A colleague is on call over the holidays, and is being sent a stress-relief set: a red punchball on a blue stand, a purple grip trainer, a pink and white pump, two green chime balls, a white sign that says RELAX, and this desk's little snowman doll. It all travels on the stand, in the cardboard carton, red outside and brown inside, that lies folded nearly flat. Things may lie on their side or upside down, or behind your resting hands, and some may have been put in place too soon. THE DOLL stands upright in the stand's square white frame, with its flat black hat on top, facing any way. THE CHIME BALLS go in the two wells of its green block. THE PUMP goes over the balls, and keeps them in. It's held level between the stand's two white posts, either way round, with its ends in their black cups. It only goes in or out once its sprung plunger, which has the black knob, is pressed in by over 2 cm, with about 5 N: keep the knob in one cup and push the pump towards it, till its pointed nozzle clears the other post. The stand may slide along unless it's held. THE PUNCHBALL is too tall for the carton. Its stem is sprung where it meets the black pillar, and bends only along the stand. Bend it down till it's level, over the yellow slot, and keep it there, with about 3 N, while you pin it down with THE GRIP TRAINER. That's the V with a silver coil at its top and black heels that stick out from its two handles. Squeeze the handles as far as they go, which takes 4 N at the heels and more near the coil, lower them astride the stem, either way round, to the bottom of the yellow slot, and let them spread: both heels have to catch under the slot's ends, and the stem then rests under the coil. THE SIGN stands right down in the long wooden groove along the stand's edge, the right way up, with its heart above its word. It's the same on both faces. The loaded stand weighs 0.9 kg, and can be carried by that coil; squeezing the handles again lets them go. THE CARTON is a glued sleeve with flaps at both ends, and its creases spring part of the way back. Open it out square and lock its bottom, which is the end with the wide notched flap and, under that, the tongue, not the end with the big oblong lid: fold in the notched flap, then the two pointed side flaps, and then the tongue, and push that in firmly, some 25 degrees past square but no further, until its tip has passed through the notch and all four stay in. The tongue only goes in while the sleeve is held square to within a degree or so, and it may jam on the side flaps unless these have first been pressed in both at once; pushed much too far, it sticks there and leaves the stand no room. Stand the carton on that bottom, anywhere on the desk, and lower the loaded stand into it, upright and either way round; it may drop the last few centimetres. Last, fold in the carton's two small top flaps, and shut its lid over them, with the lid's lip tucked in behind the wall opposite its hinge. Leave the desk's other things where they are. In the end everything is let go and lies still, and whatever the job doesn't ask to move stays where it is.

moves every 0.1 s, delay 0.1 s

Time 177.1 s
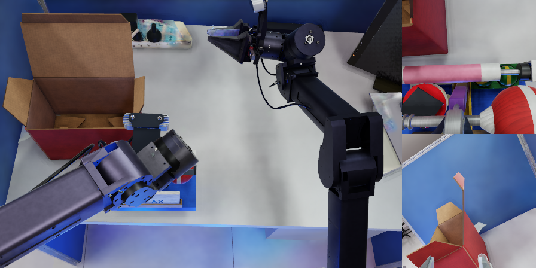C565 R514654379401487504497553585036 L484673316499588547600501501012

L469450502504500499490
L468451502504500498490
L466453502504499498490
L465454501504499498490
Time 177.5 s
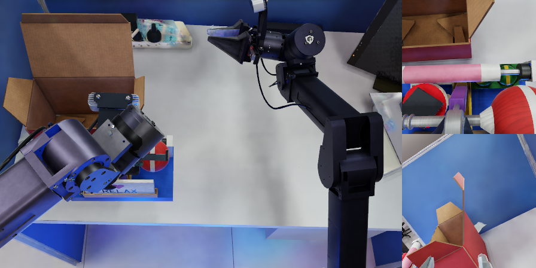C565 R514654379401487504497553585036 L472658317498588548600502501012

L463456502505499498490
L462457501505499498490
L466462509504499499490
L470466517504499499490
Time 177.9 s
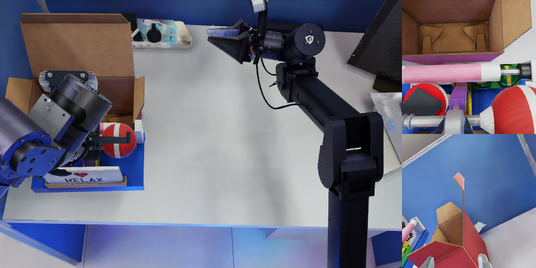C565 R514654379401487504497553585036 L458645318497588548600501504012

L483477529504500499490
L494486536504502498490
L501490525504502497490
L503489526505502496490
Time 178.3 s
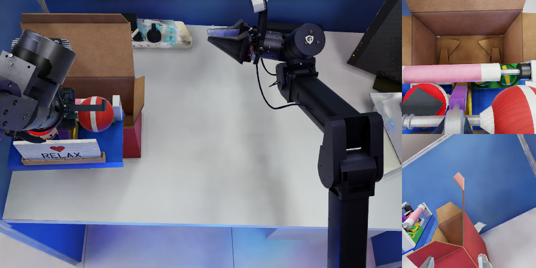C565 R514654379401487504497553585036 L450641328494589546600503506012

L502487532505502497490
L501487526506501497490
L500489525505500498490
L500488524505501498490
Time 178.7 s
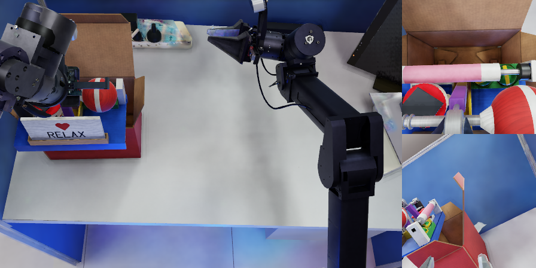C565 R514654379401487504497553585036 L450642338495589545600503505012

L502489522505501497490
L501490519505501497490
L501490517505501497490
L502490515504501497490
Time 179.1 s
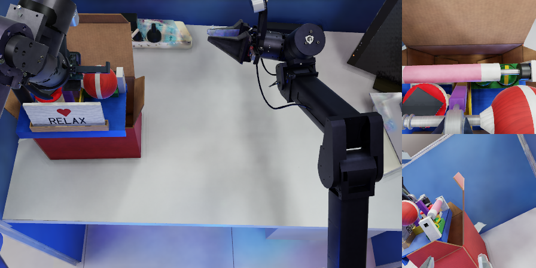C565 R514654379401487504497553585036 L449643345496590544600502505012

L502489510505500497490
L502488507505500497490
L502488508505501497490
L502489510505501497490
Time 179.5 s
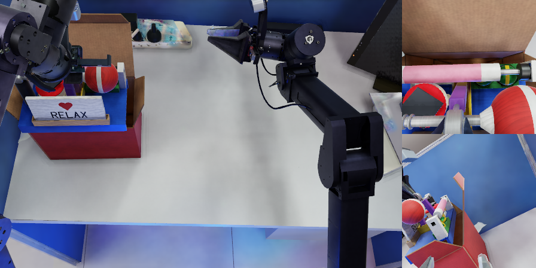C565 R514654379401487504497553585036 L450644349496590543600502505012

L502489509505501497490
L502488508505500498490
L502488508505500498490
L502488506505501497490
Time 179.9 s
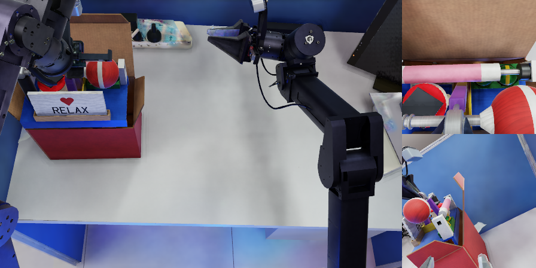C565 R514654379401487504497553585036 L450645352496591542600502505012

L501487503505501497490
L502485501506501497490
L502485501506500498490
L502485502506500498490
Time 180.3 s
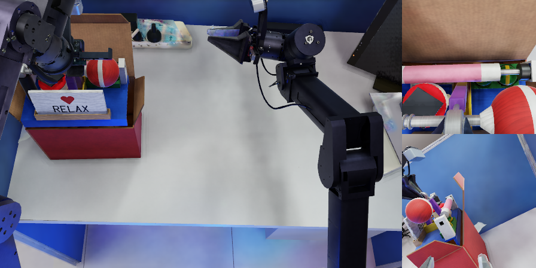C565 R514654379401487504497553585036 L449646352496591541600502505012

L502485502506500498490
L501488502505500498490
L501492501503500498490
L501493500503500499490
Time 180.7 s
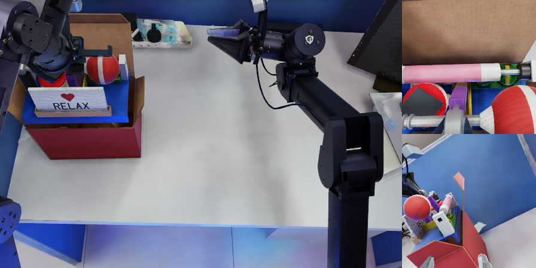C565 R514654379401487504497553585036 L450643352497590544600501505012

L501496500
L501498500
hold
hold
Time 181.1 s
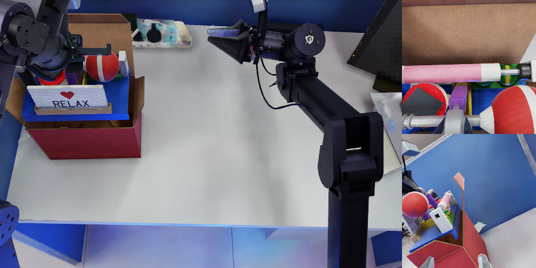C565 R514654379401487504497553585036 L450642352498589546600500505012

hold
L500505502497500500490
L500509502495500500490
L500510501495500500490
L500510499495501500490
L500508499496501500490
